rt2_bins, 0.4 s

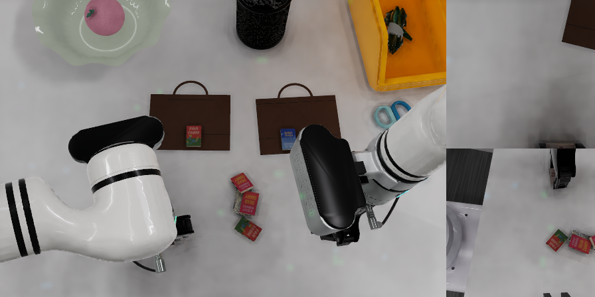R 281 -125 76, -4 25 -97, 99 16 0, 15. L 281 78 13, 12 2 -99, 20 -98 0, 31. Camera 99 0 785, 37 -1 -93, -3 -100 0

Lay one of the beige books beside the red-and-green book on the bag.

0 128 128 128 128 128 128 198 128 127 156 129 128 128 158
